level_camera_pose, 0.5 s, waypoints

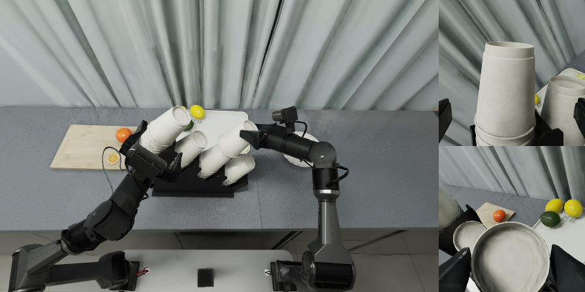R 105 533 417, -75 32 58, 66 41 63, 62. L -136 489 333, 28 16 95, 77 56 -31, 101. Camera 883, 2 83 56, 100 -3 0
R526633354425532558566541563062 L466622333528516595577556469101

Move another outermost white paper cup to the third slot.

R526634354425531558566541563052 L464625335521517596575560473103
